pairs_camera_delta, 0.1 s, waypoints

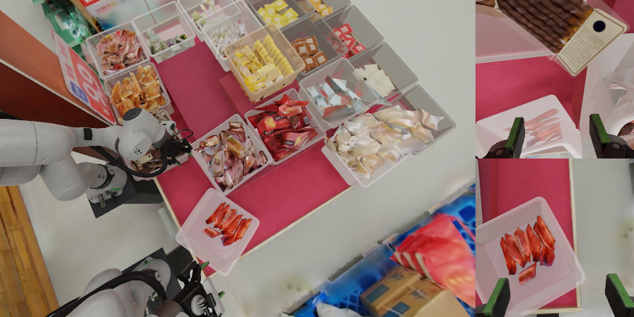R -71 364 622, 45 -5 89, 51 83 -21, 91. L -251 5 972, 31 46 83, 80 -59 3, 67. Camera 1072, -2 -21 -98

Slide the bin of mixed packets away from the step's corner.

L: position x=+6 y=-18 z=+2 rotation rx=-1.0 ry=+0.3 rz=+3.2 grip=+1
